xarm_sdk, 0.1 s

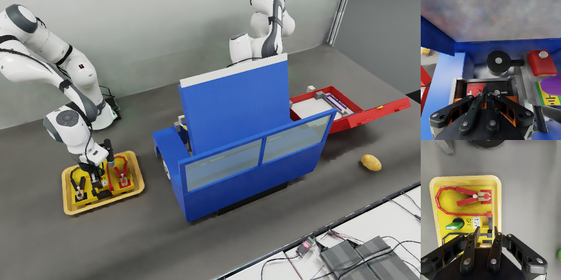R 508 -583 118, 0 0 -100, 100 -5 0, 37. L 526 100 227, 48 0 -88, -1 -100 0, 0. Camera 1335 -459 1077, -64 29 -71, 41 91 0
right.set_servo_cartesian([508.0, -583.4, 117.6, -180.0, -0.1, 87.2])
right.set_gripper_position(368)
left.set_servo_cartesian([526.4, 99.8, 226.7, 179.9, -28.4, -0.3])
left.set_gripper_position(3)

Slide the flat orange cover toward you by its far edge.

right.set_servo_cartesian([508.1, -583.4, 117.6, -180.0, -0.1, 87.2])
right.set_gripper_position(374)
left.set_servo_cartesian([514.6, 103.5, 225.8, 180.2, -29.0, 0.5])
